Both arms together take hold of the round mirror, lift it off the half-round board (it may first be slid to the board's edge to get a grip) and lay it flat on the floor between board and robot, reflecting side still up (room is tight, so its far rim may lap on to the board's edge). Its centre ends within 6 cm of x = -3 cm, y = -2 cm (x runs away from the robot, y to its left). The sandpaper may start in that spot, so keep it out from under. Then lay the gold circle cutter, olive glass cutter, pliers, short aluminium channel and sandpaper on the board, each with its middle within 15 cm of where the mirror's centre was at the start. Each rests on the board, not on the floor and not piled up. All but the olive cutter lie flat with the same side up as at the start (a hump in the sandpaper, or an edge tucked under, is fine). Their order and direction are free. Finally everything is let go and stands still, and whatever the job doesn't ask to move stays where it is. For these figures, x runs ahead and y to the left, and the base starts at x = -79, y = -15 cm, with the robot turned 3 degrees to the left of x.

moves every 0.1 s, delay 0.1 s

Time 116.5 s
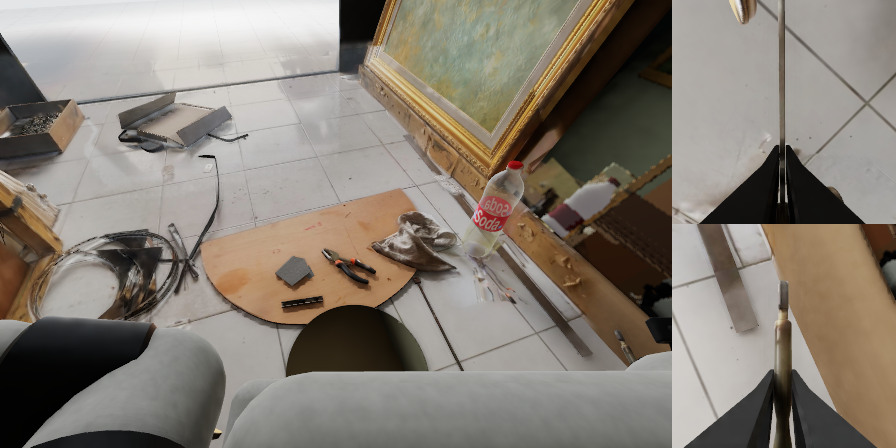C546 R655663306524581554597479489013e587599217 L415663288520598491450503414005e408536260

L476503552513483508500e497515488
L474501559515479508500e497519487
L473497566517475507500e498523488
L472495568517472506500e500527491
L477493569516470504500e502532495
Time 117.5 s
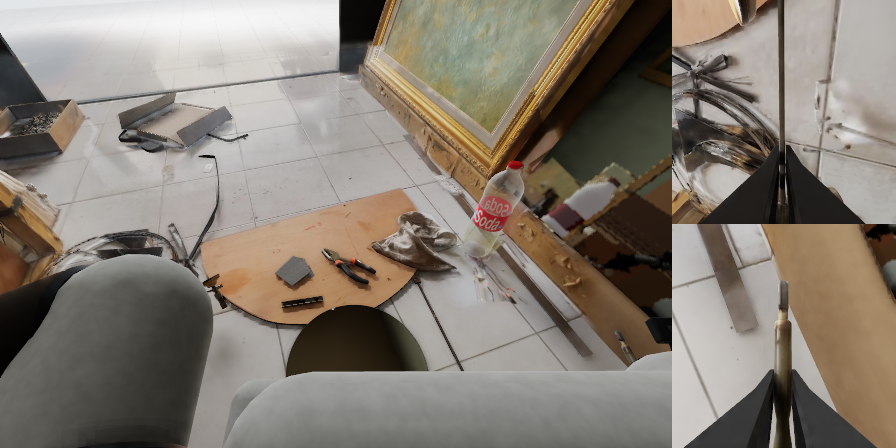C546 R655663306524581554597479489013e587599217 L396661341490592537528538412005e410559256

L537492553502474487500e523528532
L549489551501478485500e525522536
L558487546499481483500e527516538
L563485541497485483500e528511538
L565482536495488485500e528507537
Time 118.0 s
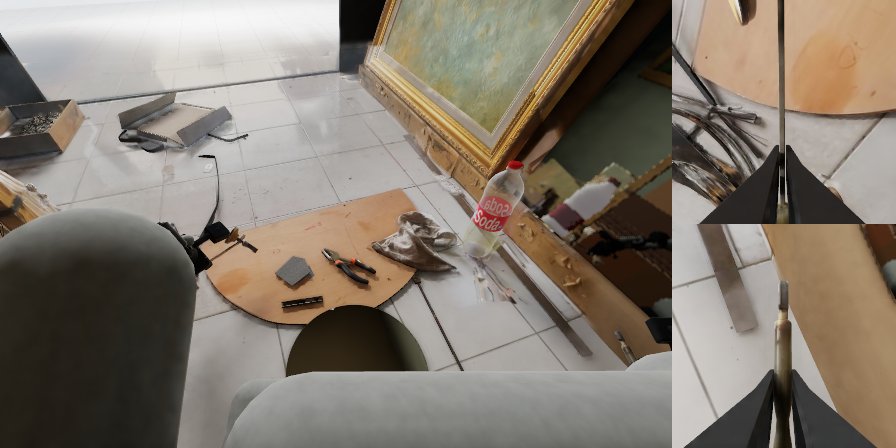C546 R655663306524581554597479489013e587599217 L414659364495594533571527435005e421571271

L564480530495491486500e527503534
L560480524496494488500e524500529
L550482518496496490500e520499523
L537487512496497493500e516498518
L523492507497498495500e510499511
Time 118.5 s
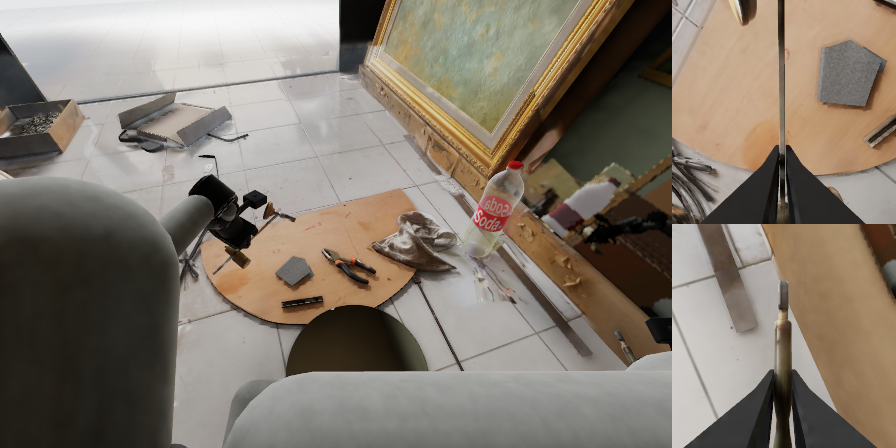C546 R655663306524581554597479489013e587599217 L445650377513596525584503446005e433573286

L508496503e504499505
hold
L498500500
hold
L498499501
L499499501
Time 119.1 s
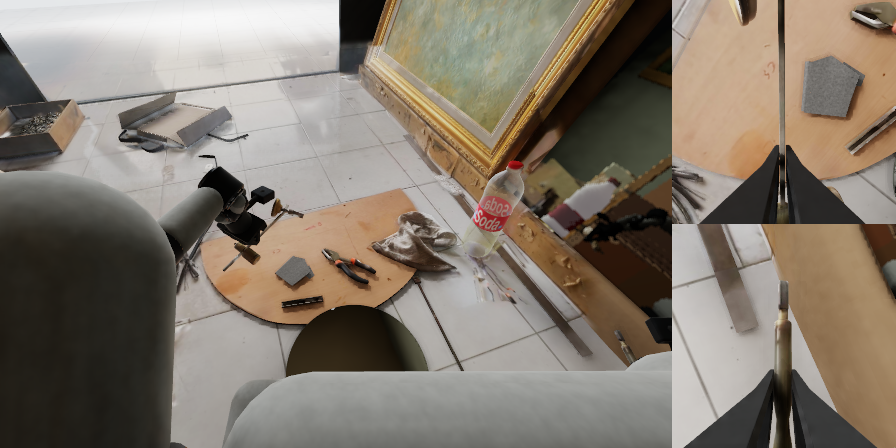C546 R655663306524581554597479489013e587599217 L449648378515596523584500446005e435572288

hold
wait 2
R496503505501501501500e498503503
R486510518503504502500e494508511
R469518538506506505500e489515523
R451518562508508508500e485520537
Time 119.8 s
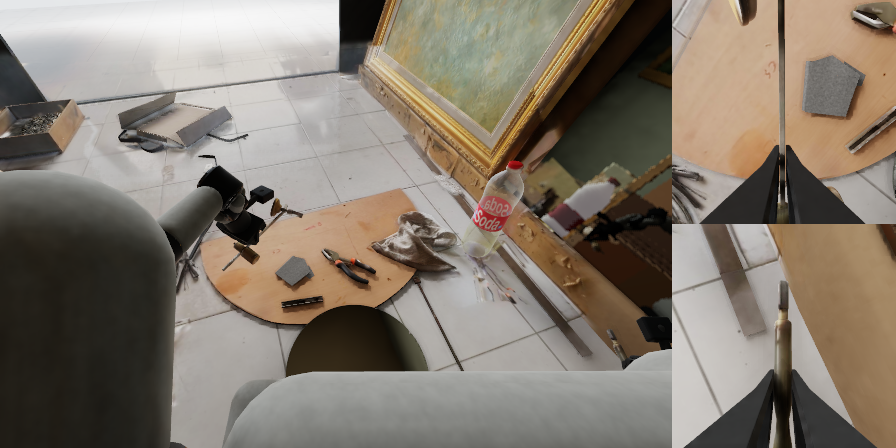C546 R650666309523580555597482486013e585601221 L448648378515596523585499447005e435572288

R437511580509508509500e482520549
R421499596510506509500e478518558
R410484604510504509500e476513563
R404468603509501508500e476507564
R405455594508498506500e477500561
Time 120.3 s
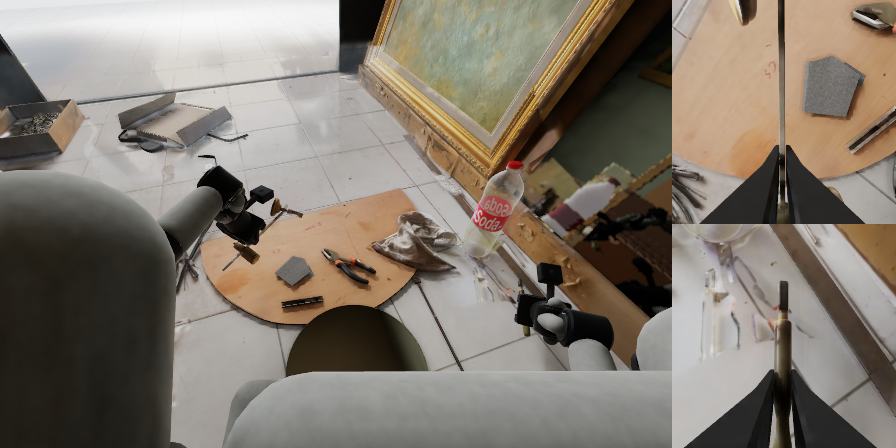C546 R611669350516576563597500475013e576608243 L448648378515596523585499447005e435572288

R415449578507496503500e479496553
R434455556505496501500e483494541
R460470533503498500500e489495526
R486488513e496498511
R501499502
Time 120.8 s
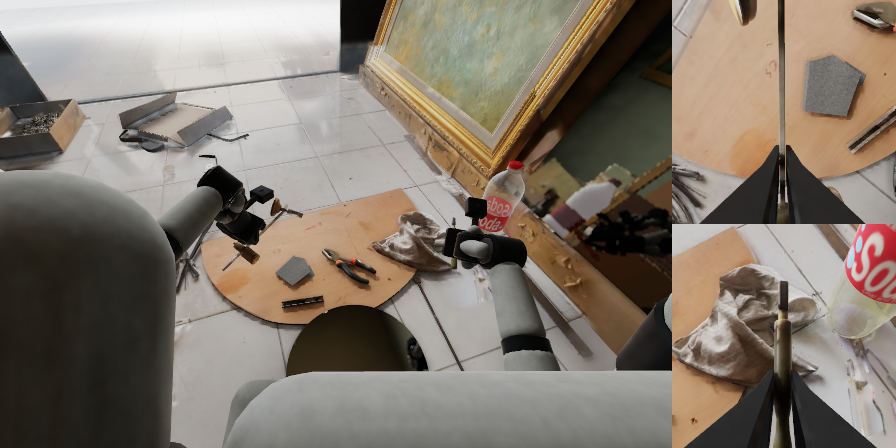C546 R577649379508570571598508482013e567607264 L448648378515596523585499447005e435572288

R502503498
R502502499
R502502499
R502501500
R501501500
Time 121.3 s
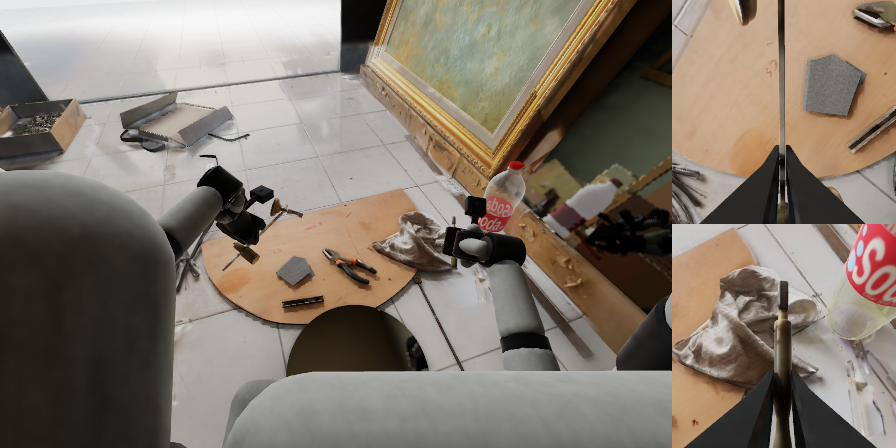C546 R577649379508570571598508481013e566607265 L448648378515596523585499447005e436572288

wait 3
R491505501499498501500e498501502
R465515503496493502500e492500506
R428525504493486502500e484498513
R393527504493479503500e476496518
R377521500493475502500e471494521
R375515494494472499500e470491522
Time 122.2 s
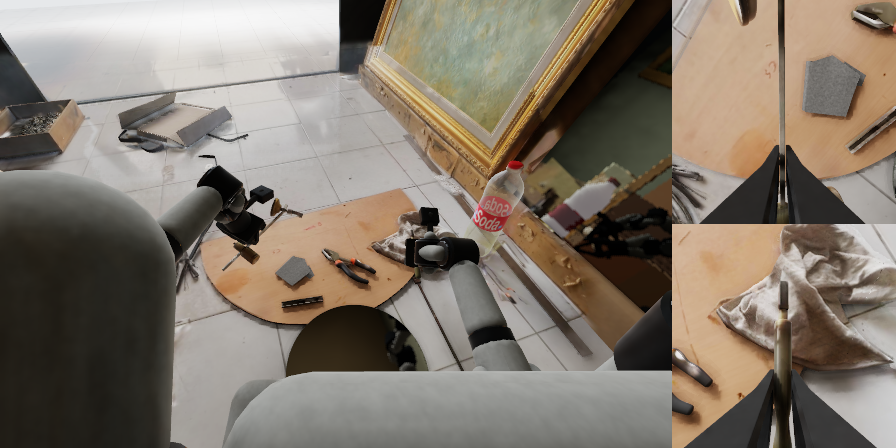C546 R547661377494578562600507501013e561605269 L448648378515596523585499447005e436572288

R381506488497472497500e470490521
R398499485499474496500e474490517
R424497486500479496500e480491514
R455496492501487497500e488494509
R482496499502495499500e495497505
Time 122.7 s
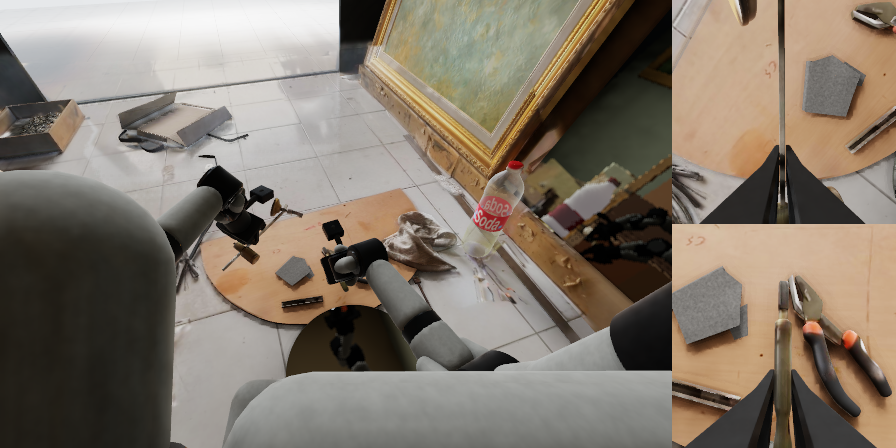C546 R497665369475583550591502542013e548601276 L448648378515596523585499447005e436572288

R496497503
R500499503
R499498503
R498497503
R498497503
R499498503
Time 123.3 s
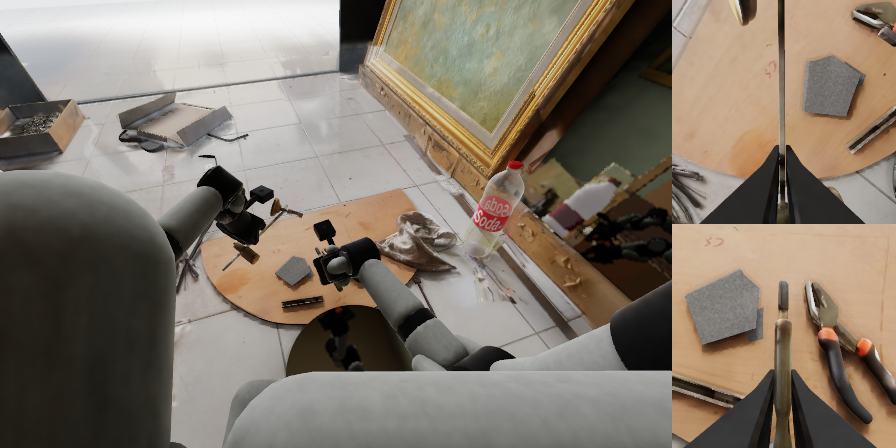C546 R494664369474583550589501545013e547600277 L448648378515596523585499447005e436572288

R499499501
hold
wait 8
R499510500 L500514501
R498518500 L499528502
R499524498 L500537500
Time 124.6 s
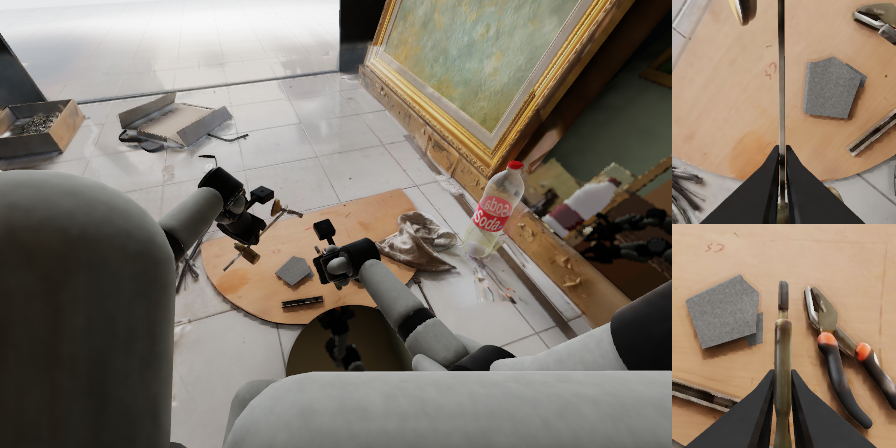C546 R494665369474582551589501545013e547600278 L448651378515596523585499447005e437573289

R501522500 L502538499
R499516502e488500500 L503538499
R499513503e488500500 L503537500
R497510502 L504533500
R496510499 L505530500
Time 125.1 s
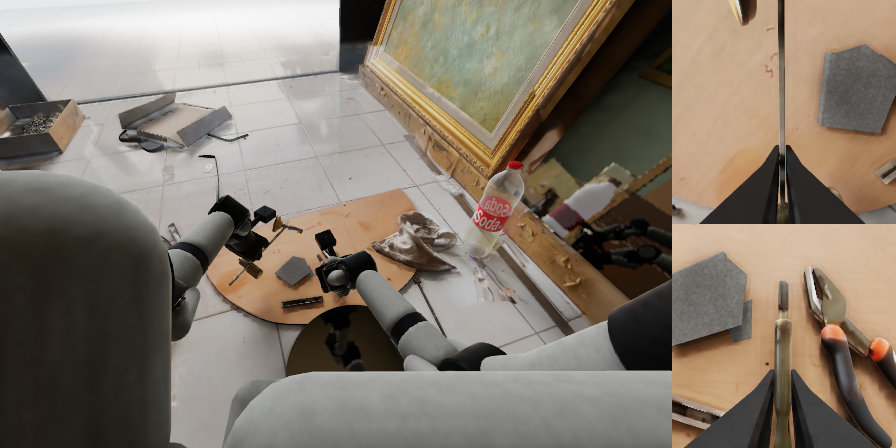C546 R495674370475582551589500545013e544599279 L447668378515596523585499448005e446577293

R500508501 L506519503
R501507502 L507511505
R499505502 L507508505
R500504504 L505509503
R501504502500500500514 L505508501500501500517
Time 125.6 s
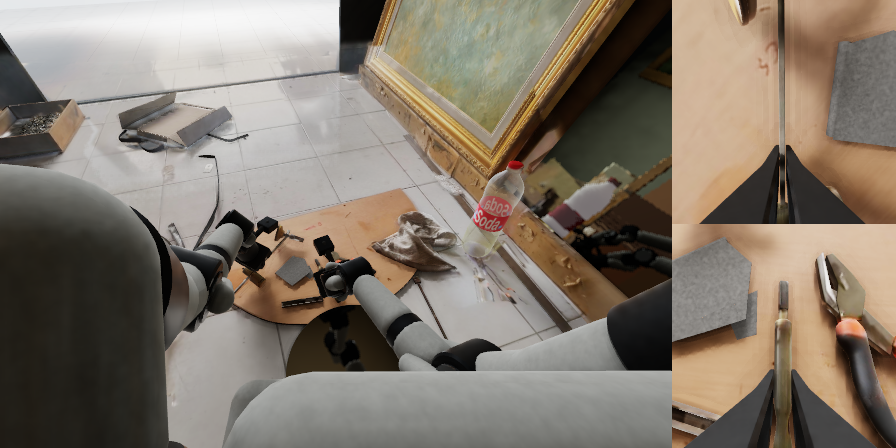C546 R493678369474582551589501545013e542599280 L447676379515596523585499448005e456576299

R502504501499500499513 L507506499500502500517
R502503500499500499509 L508506496499502499513
R502501501e496502498 L502506495
R501499502e496502497 L499506495
L500506495
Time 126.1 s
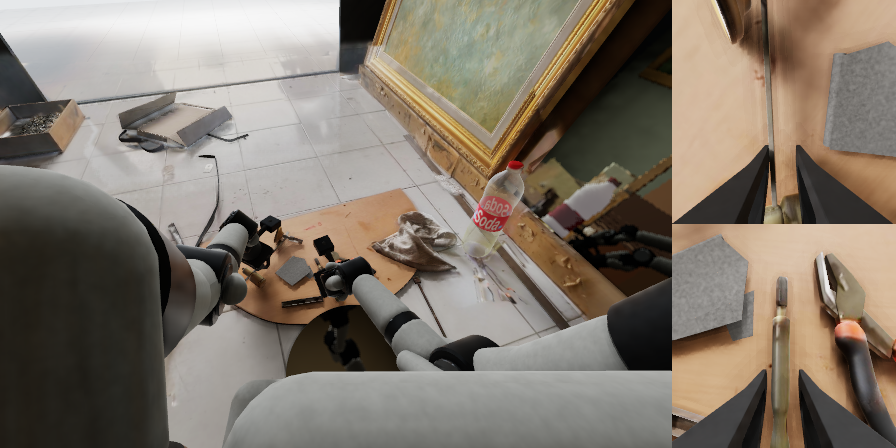C546 R494679370475582551589499545025e541598280 L449676380516596524585499447021e458576300

R500503498 L499505496
R501494499 L500496496
R501485499 L500487497
R502473495 L488473495
R507469488 L477462495502498503500
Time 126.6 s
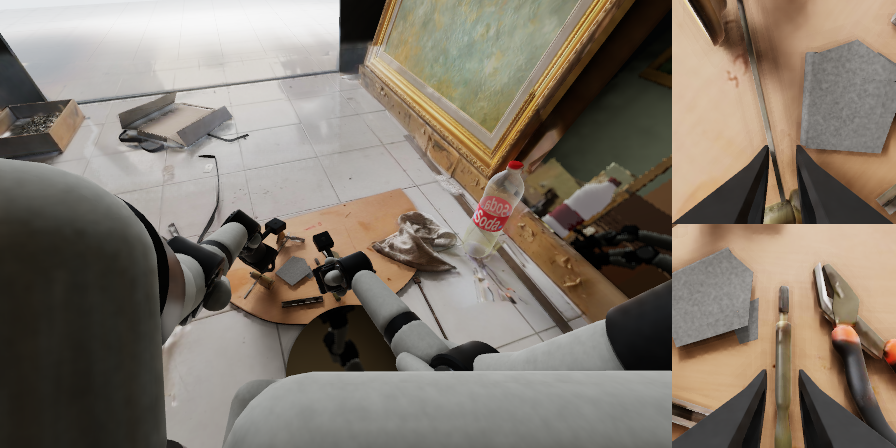C546 R493673369474582550589501545025e542600278 L453675377519596521583496445021e453573299

R512468480 L473456489502498503500
R515467478 L472456484501498503500
R514464478 L474458481
R514463479e506511476 L477458482
R509480486e501507483 L484474490
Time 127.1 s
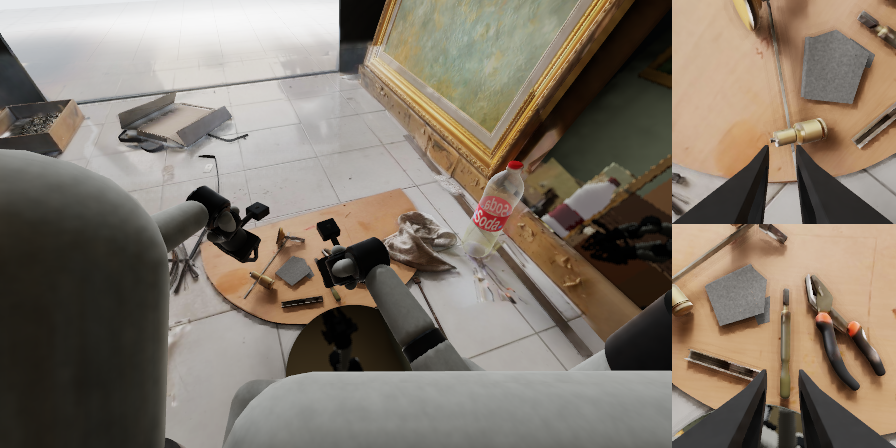C546 R498654361473582550589501545025e549605268 L445654371517596523584497446021e432562289

R503496494 L490490498
R502504498 L497500500
R501503499 L499502499
R501503499 L499502499
R501502499 L498502499
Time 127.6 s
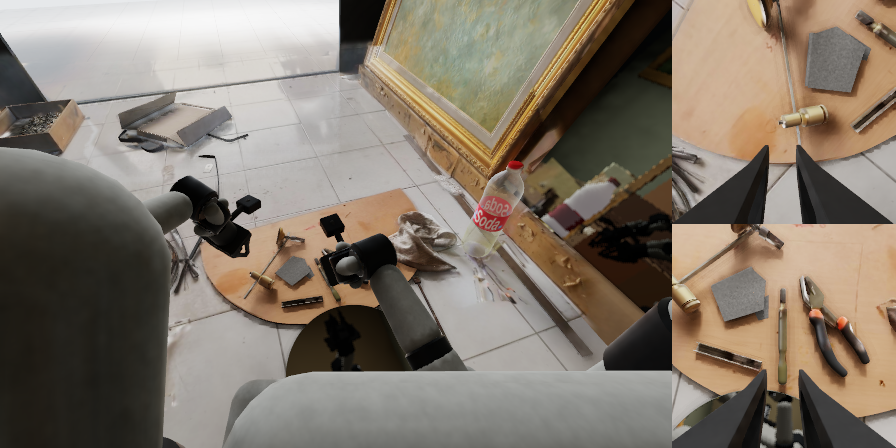C546 R499649359474582551589501545025e549606264 L442649370516596524585499447021e427558286

R501502500 L499502499
hold
hold
hold
hold
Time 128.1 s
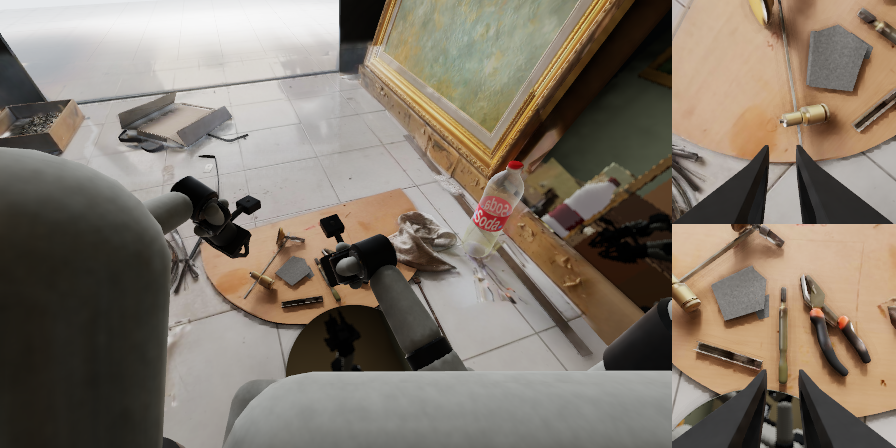C546 R499650359474582551589501545025e549607264 L442649369515596524585500447021e427558286

hold
hold
hold
hold
hold
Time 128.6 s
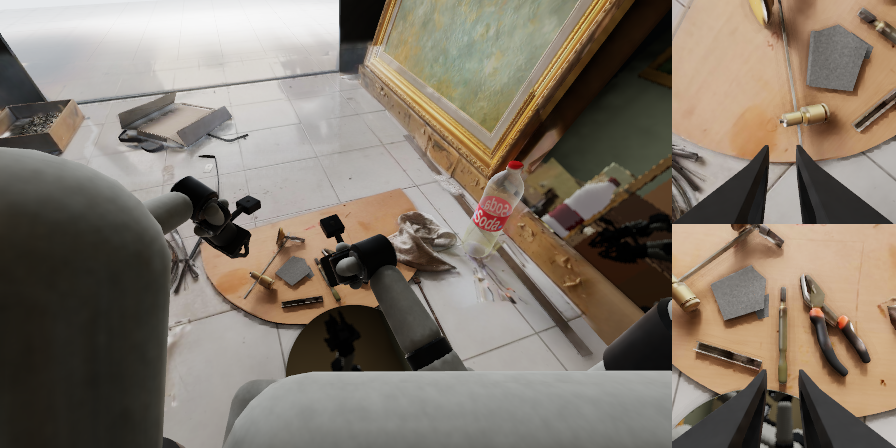C546 R499650359474582551589501545025e549607264 L442649369515596524585500447021e427558286

hold
hold
hold
hold
hold
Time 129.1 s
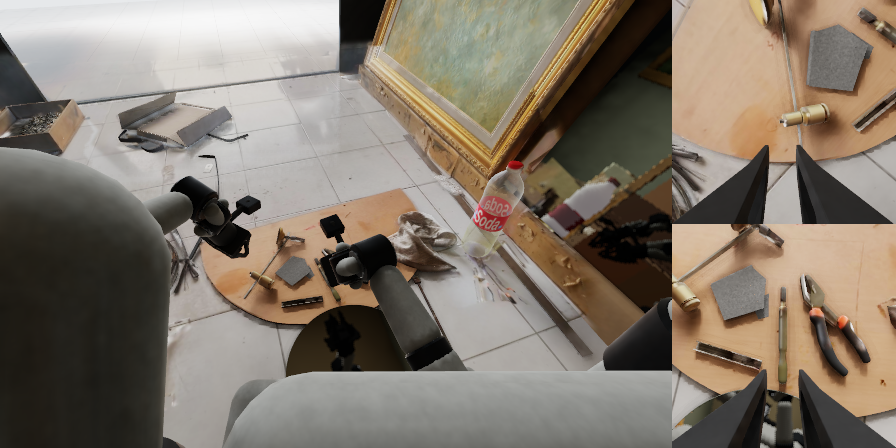C546 R499650359474582551589501545025e549607264 L442649369515596524585500447021e427558286

done
